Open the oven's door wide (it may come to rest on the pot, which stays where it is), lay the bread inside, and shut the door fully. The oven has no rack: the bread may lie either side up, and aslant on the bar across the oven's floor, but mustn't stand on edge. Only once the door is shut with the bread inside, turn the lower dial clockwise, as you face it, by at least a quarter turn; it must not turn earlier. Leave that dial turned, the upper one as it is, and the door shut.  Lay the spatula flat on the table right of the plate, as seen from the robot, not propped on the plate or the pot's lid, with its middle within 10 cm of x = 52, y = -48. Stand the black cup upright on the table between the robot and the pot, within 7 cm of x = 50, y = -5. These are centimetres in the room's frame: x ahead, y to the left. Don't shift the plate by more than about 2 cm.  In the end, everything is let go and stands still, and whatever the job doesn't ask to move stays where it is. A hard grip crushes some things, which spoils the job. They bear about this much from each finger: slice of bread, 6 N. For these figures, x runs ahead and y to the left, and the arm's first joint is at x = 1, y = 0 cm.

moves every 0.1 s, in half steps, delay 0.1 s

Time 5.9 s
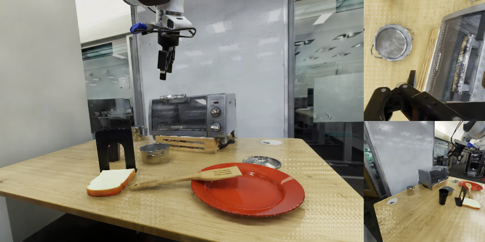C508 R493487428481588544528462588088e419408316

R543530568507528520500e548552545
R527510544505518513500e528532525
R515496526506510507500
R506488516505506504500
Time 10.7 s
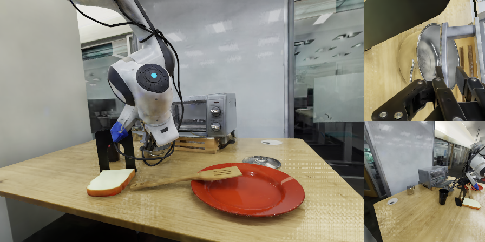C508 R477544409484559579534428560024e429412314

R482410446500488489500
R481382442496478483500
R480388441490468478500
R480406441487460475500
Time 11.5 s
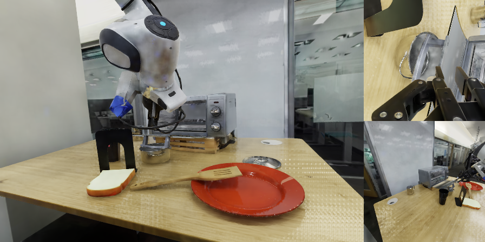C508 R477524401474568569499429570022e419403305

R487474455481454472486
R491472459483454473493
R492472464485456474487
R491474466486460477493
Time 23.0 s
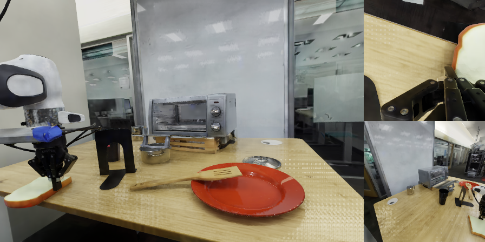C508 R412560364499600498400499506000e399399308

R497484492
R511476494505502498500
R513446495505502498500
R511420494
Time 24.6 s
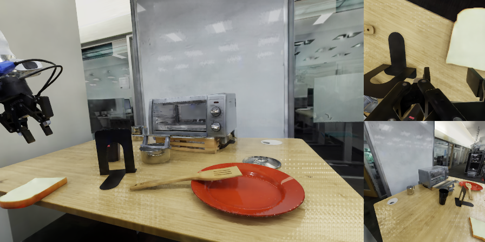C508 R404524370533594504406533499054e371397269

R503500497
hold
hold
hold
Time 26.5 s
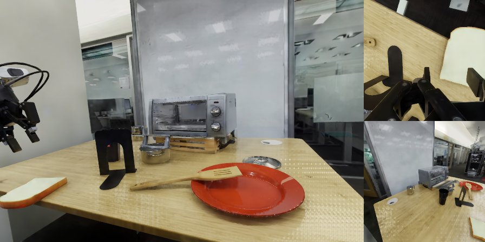C508 R396530362543590492410543495054e375396275

R426572460468500473500e554498664
R438572462473498462500e534512680
R448570469480494455500e513526688
R457568479487490449500e488542691
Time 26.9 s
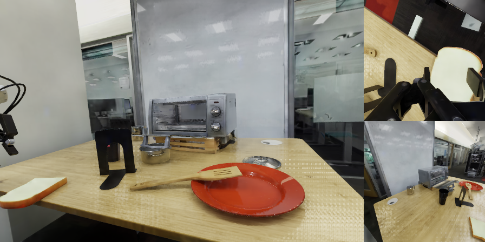C508 R389536355560578484420559487054e380396291

R463566491498486445500e464556685
R467564501507482444500e443570674
R468562513515478445500e423580659
R468558519520476448500e410588638
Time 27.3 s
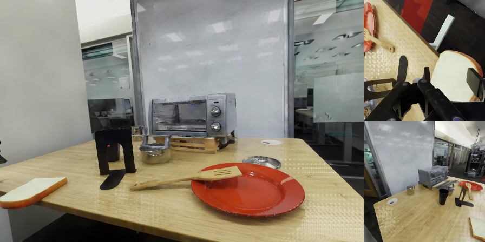C508 R385541354581558494442579483054e376401311

R467554525525474452500e404590618
R468550528526474459500e404588596
R472546525525476467500e413582576
R476542520520480474500e425572557
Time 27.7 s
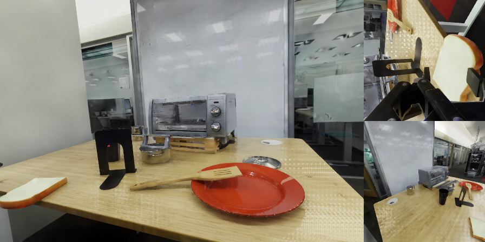C508 R380545358591539514462592490054e366410323

R484536513512486481500e443556541
R493530506506492487500e460540528
R500524500501498492500
R503520497
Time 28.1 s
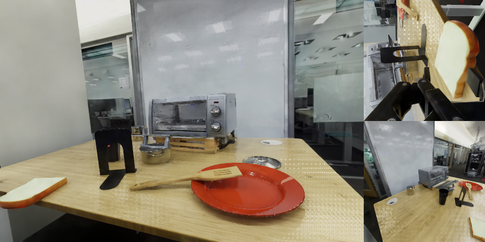C508 R378547360592532522468595494054e360415328

R504518495
R502520494
R501518492
R501516494
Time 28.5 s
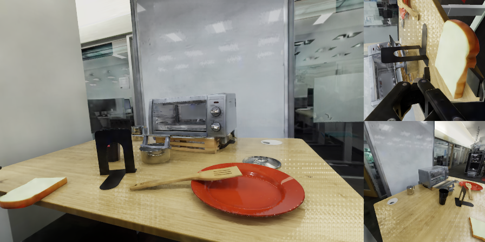C508 R378548360593531522470595494054e359417329

R500510496
hold
hold
R500496500
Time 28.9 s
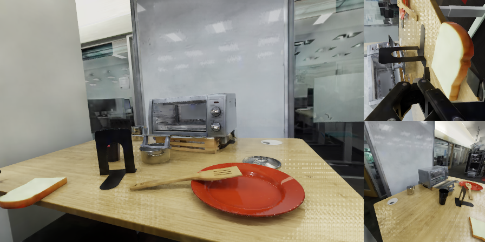C508 R378550360593530522471595493054e357419330

R500496500
R501496498
R501496498
R501496498
R501496498
R501496498
R501496498
R501524498
R500550500
R500574500
R498594504
R498582506
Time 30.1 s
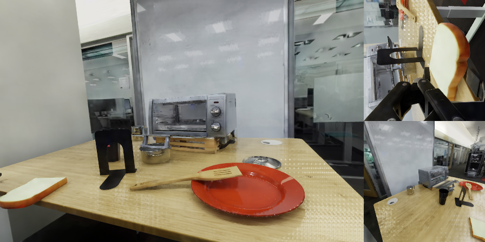C508 R379554359593530521471595494054e356422332

R496564505
R508542506
R521528507
R534522506
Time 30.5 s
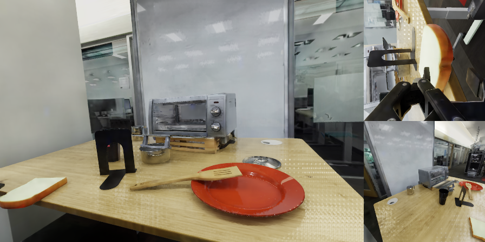C508 R380560360594529521472596494054e354427336

R544522504498496506500
R550522500498498506500
R553518499497498507500
R553516499497498507500
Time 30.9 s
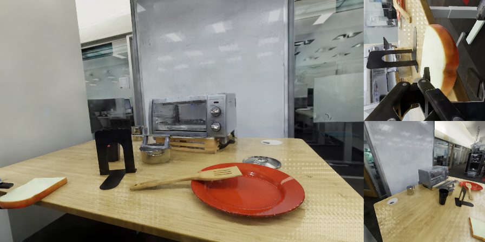C508 R386561360594527521473596494054e355427337

R553514499499498508500
R538510499499498508500
R523510497499498508500
R510486498499498508500
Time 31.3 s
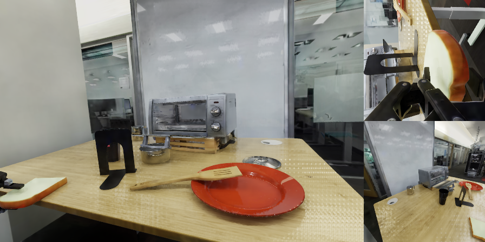C508 R392561360594527521474596494054e357426337

R505464498499498508500
R503446499499498508500
R502434496496498509500
R501448492494500508494
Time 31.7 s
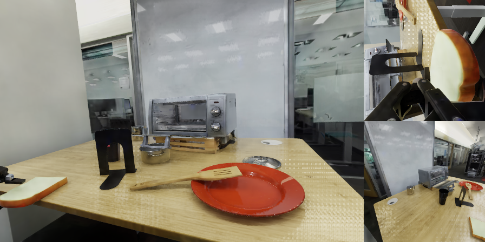C508 R392556362593528523473596496054e359422335

R502464490493500506494
R505482489493500506485
R506496487493500506491
R505502489491502505483
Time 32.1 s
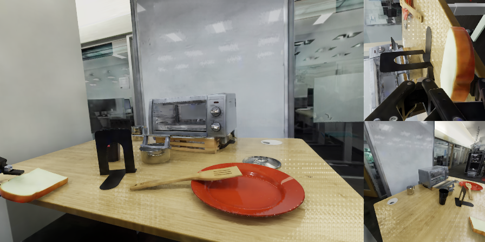C508 R392551362593528524472596496037e361417330

R502504490491502505491
R502504490493502506485
R501502492493502506493
R501498494496500505492
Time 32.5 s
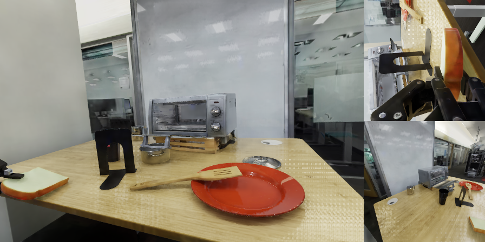C508 R393551361593530522471595494020e362416330

R499496497
R498496499
R498496499
R498472499502500494500
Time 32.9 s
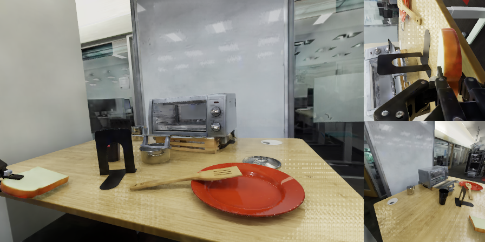C508 R393550360592531522470595493019e363415329

R496446498503500488500
R496416500505500483500
R495392502506498476500
R493394501505498478500
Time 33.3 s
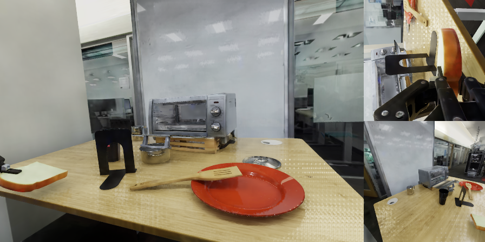C508 R393543360594526521474596494019e364412326

R493404501507498479500
R494432499504496485500
R496458500505496489500
R496476500503496493500
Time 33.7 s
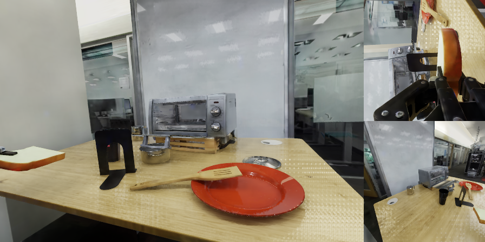C508 R392533360595521521480598495019e365408320

R496484500503498493500
R495486502503498493500
R495486502503498493500
R493490501502498494500
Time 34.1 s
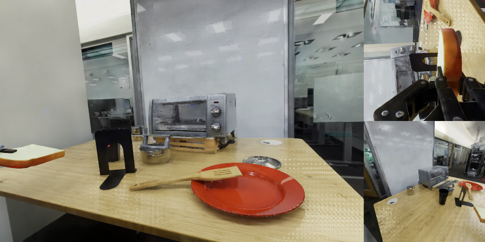C508 R392531360596519522482598495019e365408319

R495494502
R497498503
R500500504
R500502504
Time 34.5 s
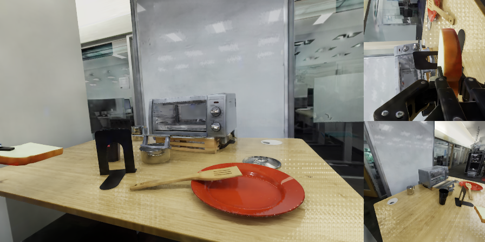C508 R392530360596517523483598496019e365408319

R501504503
R499504502
R500504500
R498504499
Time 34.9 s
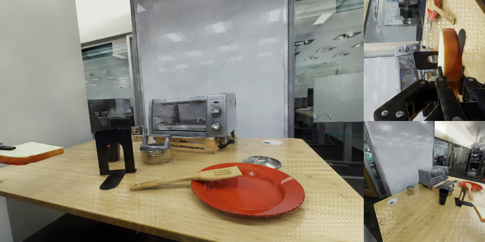C508 R392530360596517523483598496019e365407319

R501504498
R501504498
R500504500
R520470509
R541436520500496500500
R564398534500494500500
R581368544499490502500
R601360554498486504500
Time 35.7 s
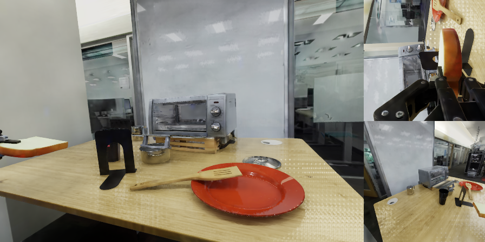C508 R397522364596515522485599496019e370404313

R616366560498482506500
R611406561497480507500
R604440558496480509500
R592468555496480509500
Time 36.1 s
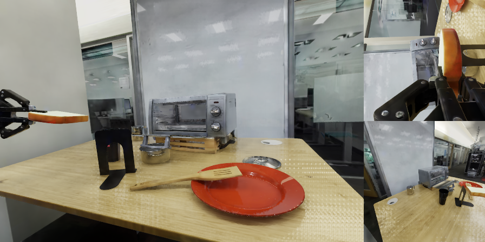C508 R412506374595516528484599496019e381396298

R566484539495482507500
R562492542496482505500
R561498550496482505500
R571500559496480505500
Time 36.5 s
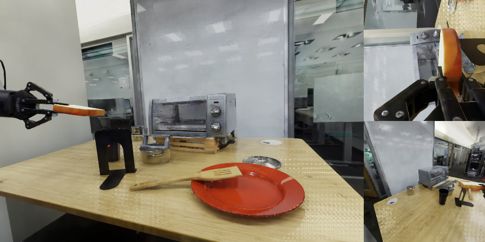C508 R422504382592518534483598495019e386395293

R560500548494484504500
R562500548494484504500
R561498556494484504500
R566498565496482505500
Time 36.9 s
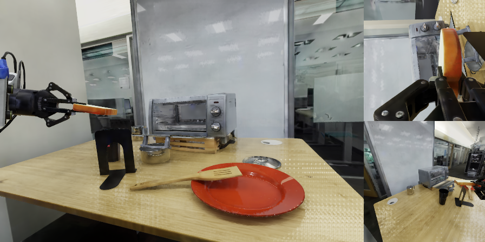C508 R431505389590519539482598493019e388395294

R558500553494484504500
R560504554494484504500
R562508559494484504500
R567512568494482504500
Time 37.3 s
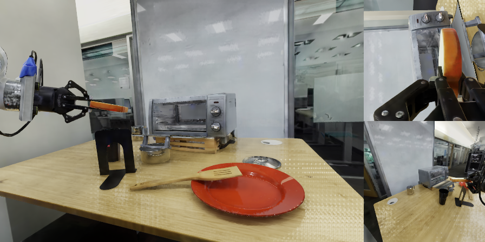C508 R440503397587520545481598492019e391395295

R556512557492486503500
R560516558494486504500
R560516563494484504500
R569516569494482504500
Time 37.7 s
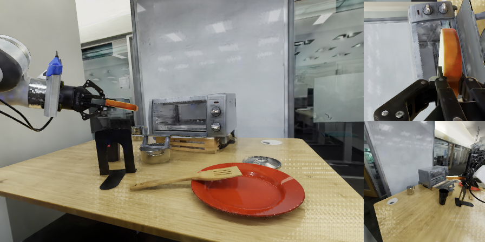C508 R449503406584522550481598490019e393396299

R559518556494486504500
R561522556496488505500
R559526560496486505500
R564528569495486507500
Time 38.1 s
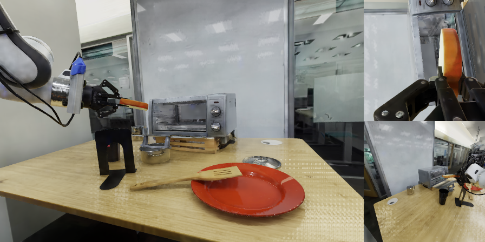C508 R458504414581522554481597488019e395398304

R557528555495488507500
R558532558496490505500
R559536560496490505500
R565542567496490505500
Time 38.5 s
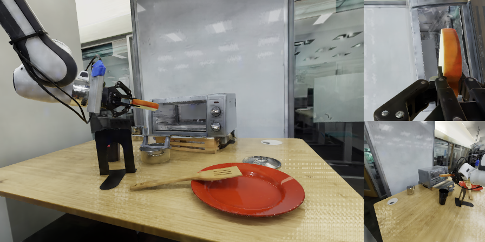C508 R466505422579523556481597486019e397400312

R554540556496492505500
R558544558496494505500
R559548560498494506500
R565552567498494506500
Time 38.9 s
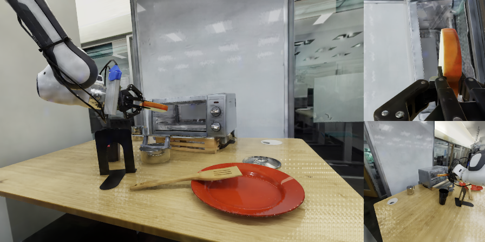C508 R474508430578523558481597486019e400405321

R555548554496494505500
R557550555496494505500
R560550558496494505500
R562550559496496505500
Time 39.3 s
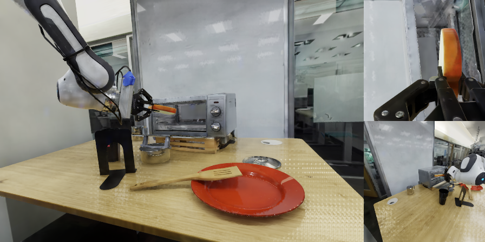C508 R482512439578523558481597486019e402411330

R566552563496496505500
R569554567496496505500
R565554563496496505500
R568554564495496507500
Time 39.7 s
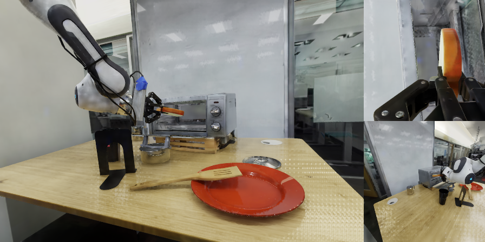C508 R491516448578523558482597486019e406419338

R570556565495496507500
R563552555497496507500
R558550549496496505500
R552550542496496505500
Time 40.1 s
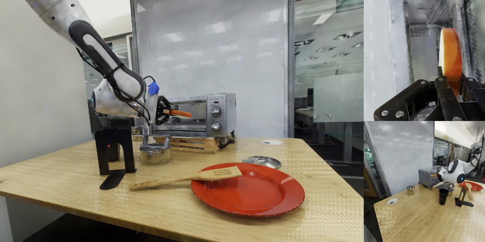C508 R499521457578523558482597486019e410428344

R548548540495496507500
R549546538495498507500
R539540525495498507500
R528534512495498507500
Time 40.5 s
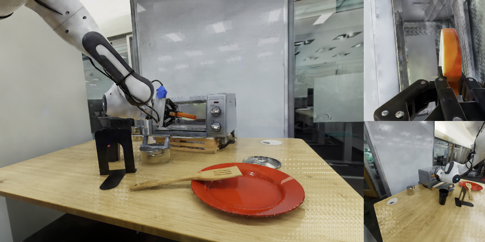C508 R504524463577523559482597487019e413434348

R517528501493498506510
R511524494493500506510
R508522491493500506508
R509522489493500506500
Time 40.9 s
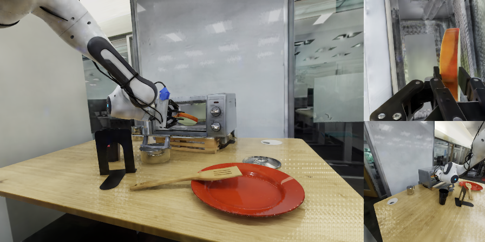C508 R505525465577523560481597486029e415437349

R509518489494500504500
R508512492
R503506497
hold
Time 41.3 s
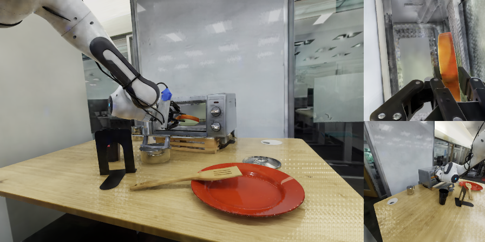C508 R507527463577526559479596484029e416438349

R495500502
hold
R480496485
R463494469
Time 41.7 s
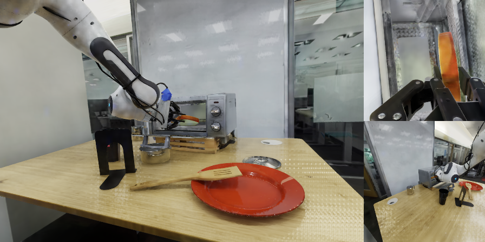C508 R506528463576527559479596484029e416437349

R445488455
R433478443
R423460432
R416450423
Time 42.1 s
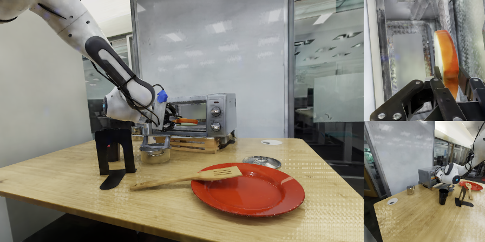C508 R499529460576528559479596481029e413433347

R426450425505502498500
R422430419507502499500
R420412413507502499500
R425406416507502499500
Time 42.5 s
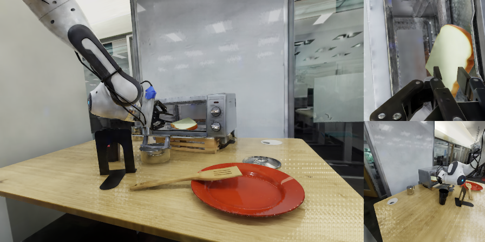C508 R489524454575528559479596481029e408424341

R433404419505502498500
R456428431505504498500
R476452444503504497500
R490472457504506495500
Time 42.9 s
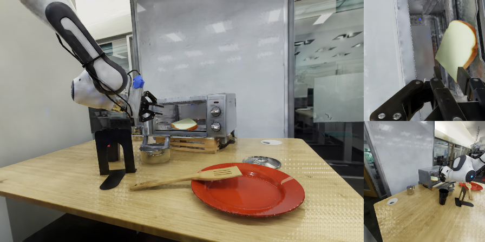C508 R481514448574529560478596482029e404415334

R497482466502506494500
R497484472502504494500
R497482477502504494500
R495482481
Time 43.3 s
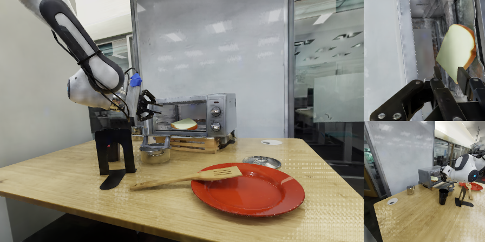C508 R481514445576528559479596483029e403413332

R497486486
R497490492
R499496497
hold
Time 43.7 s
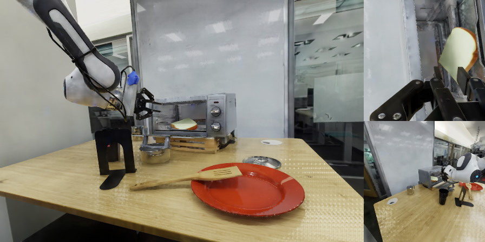C508 R480511443577526559480597484029e402411330

R503502503
R503504503
R502504505
R502504505
R502504505
R502504505
R502504505
R502504505
R504502486491508505494
R507502468482518512494
R508498451474526519486
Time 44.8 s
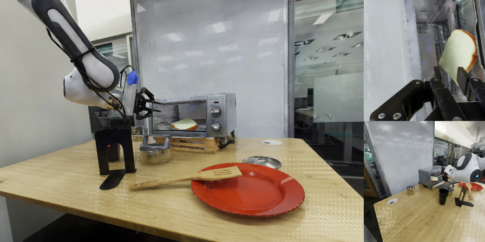C508 R482512441579529554478596482023e402411329

R506492441470528524492
R503484436470526529485
R503484432471524533492
R504488430473522538487
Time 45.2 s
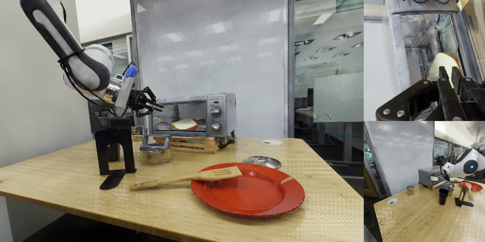C508 R484512432583545534462589473007e402409327

R504492425475520544493
R507494429481516549495
R508496430487514551500
R509496434493512551500
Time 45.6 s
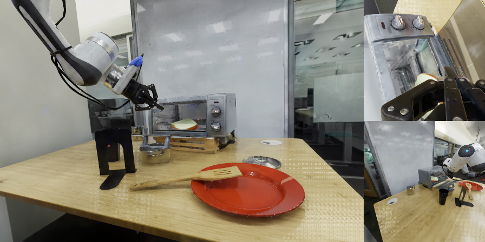C508 R486513422573566515440574470000e404406322

R508496440497510553500
R505496448501506555500
R505496452503504554500
R508494456508504551500
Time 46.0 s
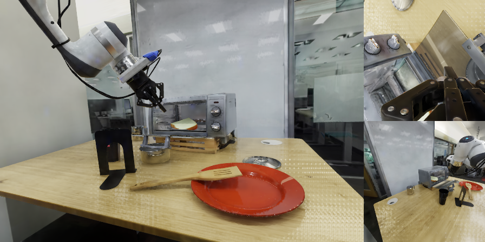C508 R489515413552585507419552473000e407404317

R510496456511504550500
R513498455514506549500
R514502452515506550500
R517506451522506546500
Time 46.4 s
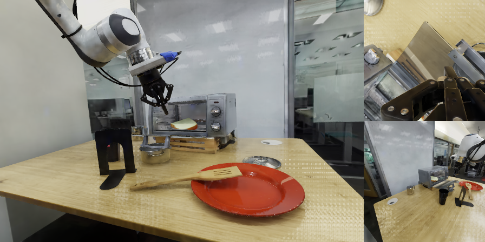C508 R491517406527596510406528480000e411403314

R522508453525506543500
R526514455532506538500
R527524453538506534500
R529534458544506525500
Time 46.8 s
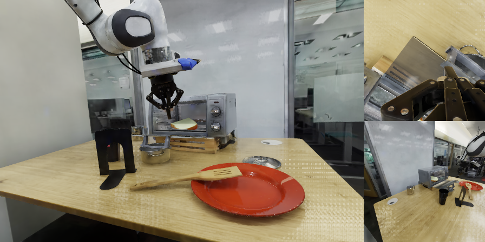C508 R494521399505597524401508486000e415404311

R533540460549506517500
R537546466551508509500
R541548465551510502500
R543552466550510500500
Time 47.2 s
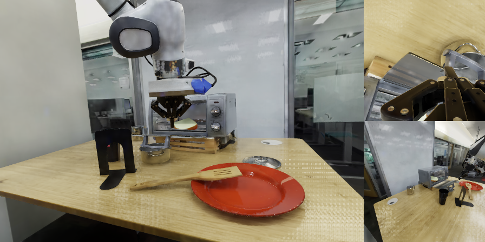C508 R496527394494587550400499491000e420405308

R545554465548510499500
R542566483542510498500
R538576503535506500500
R532572518529504499500
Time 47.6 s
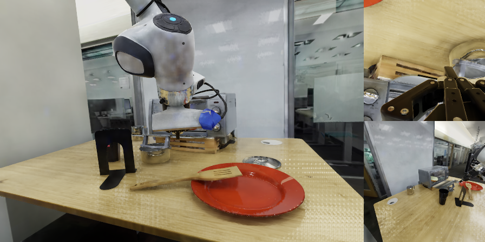C508 R500537390496573569400499496000e428409308

R533558551518502499500
R536544574512502498500
R534524567505502498500
R534474554507512505500
